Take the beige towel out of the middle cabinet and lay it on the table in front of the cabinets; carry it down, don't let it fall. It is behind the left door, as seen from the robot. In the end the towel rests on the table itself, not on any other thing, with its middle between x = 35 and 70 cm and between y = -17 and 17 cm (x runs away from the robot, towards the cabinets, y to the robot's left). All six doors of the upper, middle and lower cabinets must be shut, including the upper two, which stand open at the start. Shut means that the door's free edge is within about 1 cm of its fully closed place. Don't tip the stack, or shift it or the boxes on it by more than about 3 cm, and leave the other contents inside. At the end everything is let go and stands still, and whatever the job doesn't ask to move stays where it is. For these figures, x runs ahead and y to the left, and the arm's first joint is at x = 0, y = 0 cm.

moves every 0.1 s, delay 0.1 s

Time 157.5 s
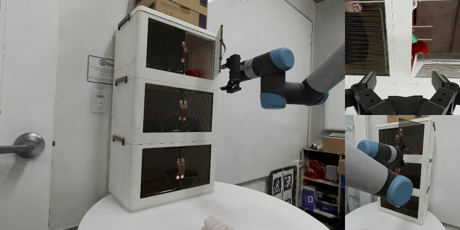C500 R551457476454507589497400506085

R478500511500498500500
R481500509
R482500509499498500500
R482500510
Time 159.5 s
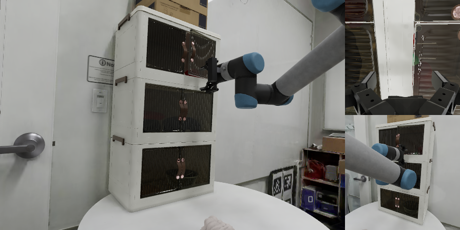C500 R530457488448507585496400506085

R493501505
R494501504
R495501504
R495500504
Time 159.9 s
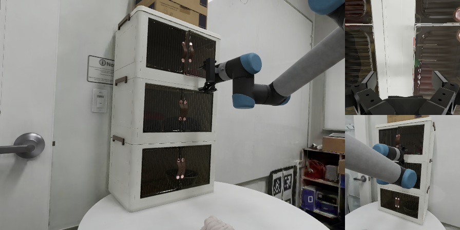C500 R528457490448507585496400506085

R495500503
R496500503500499500500
R496500503
R497501503
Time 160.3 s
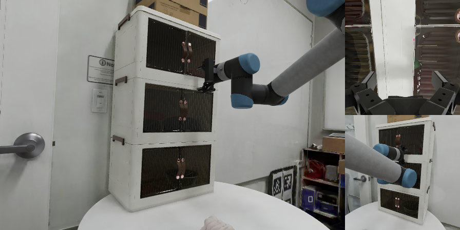C500 R527457490448507585496400506085

R497501503
R497501502
R496501502
R496501502
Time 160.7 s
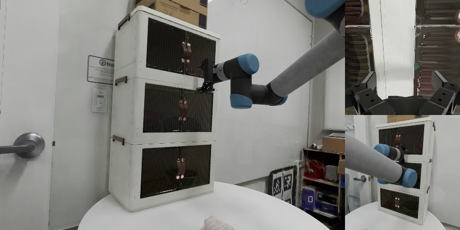C500 R526457491448507585496400506085

R496500502
R496500502
R497500502
R498501502
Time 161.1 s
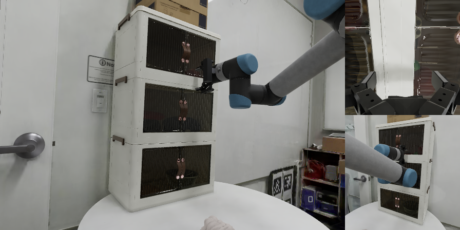C500 R525457492447507585496400506085

R498501501
R499501501
R499502500
R499502500
